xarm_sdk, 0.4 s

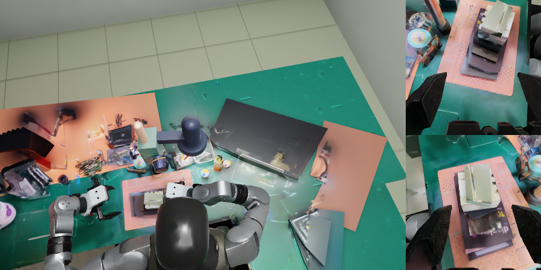R 168 79 117, 8 79 -60, 99 -12 -2, 65. L 163 246 136, 23 -65 -72, -94 -35 2, 81. Camera -19 -32 1066, 40 -2 -91, -3 -100 1
right.set_servo_cartesian([168.1, 78.6, 116.7, -177.8, -53.0, 81.3])
right.set_gripper_position(672)
left.set_servo_cartesian([162.6, 246.3, 135.6, 178.8, -43.7, -68.8])
left.set_gripper_position(836)

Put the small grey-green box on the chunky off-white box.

right.set_servo_cartesian([174.6, -16.2, 118.4, -178.3, -60.0, 81.4])
right.set_gripper_position(812)
left.set_servo_cartesian([162.6, 246.2, 135.6, 178.7, -43.8, -68.8])
left.set_gripper_position(846)
